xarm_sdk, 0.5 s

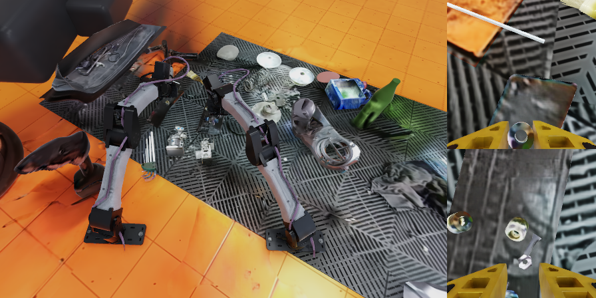R 544 -25 42, 48 2 -88, 6 -100 0, 23. L 653 218 49, 68 2 -73, 2 -100 0, 17. Camera -173 -49 848, 54 0 -84, 3 -100 2
right.set_servo_cartesian([543.6, -24.7, 42.4, 179.8, -28.9, 3.5])
right.set_gripper_position(208)
left.set_servo_cartesian([653.5, 218.4, 49.1, 180.0, -43.1, 1.4])
left.set_gripper_position(153)

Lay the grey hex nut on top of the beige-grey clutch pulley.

right.set_servo_cartesian([546.6, -26.3, 17.7, 179.4, -28.0, 3.4])
right.set_gripper_position(202)
left.set_servo_cartesian([653.7, 216.7, 28.3, 180.0, -42.8, 1.3])
left.set_gripper_position(94)
